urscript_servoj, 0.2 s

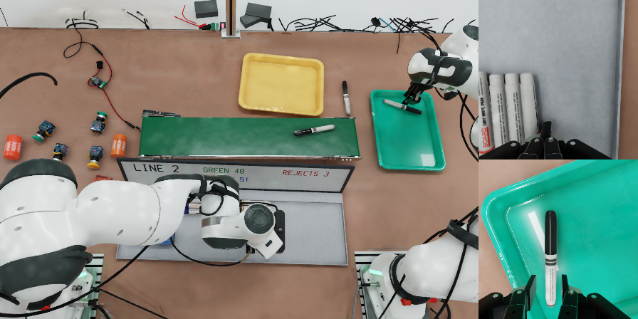R joints -10 31 -5 -105 5 137 96, 629 -673 68, 0 0 -100, -92 38 1, 34. L joints -65 31 -13 -115 13 145 6, 127 -61 27, 0 0 -100, -100 5 0, 0. Camera 7 3 1092, 34 -3 -94, -1 -100 3
servoj([-0.1706, 0.5455, -0.0787, -1.8410, 0.0796, 2.3989, 1.6801]) # right
rq_move(159) # right
servoj([-1.1263, 0.5494, -0.2272, -2.0069, 0.2326, 2.5368, 0.1053]) # left
rq_move(255) # left

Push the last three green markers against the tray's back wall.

rq_move(158) # right
servoj([-1.1154, 0.5582, -0.2379, -1.9987, 0.2260, 2.5321, 0.1185]) # left
